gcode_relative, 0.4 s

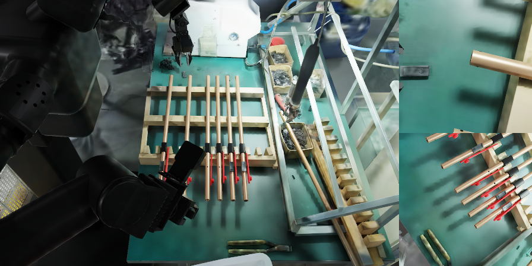R 330 -300 334, 21 37 -91, 87 -49 0, 29. L 244 509 67, 4 -12 -99, -96 -28 0, 28. Camera 384 -610 1039, -4 60 -80, 100 6 0

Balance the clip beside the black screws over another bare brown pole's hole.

T1 G91 G1 X0.0 Y0.0 Z0.0 A0.0 B0.0 C0.0 S29.5
T2 G91 G1 X-0.2 Y-0.4 Z-4.8 A0.0 B0.0 C0.0 S30.0
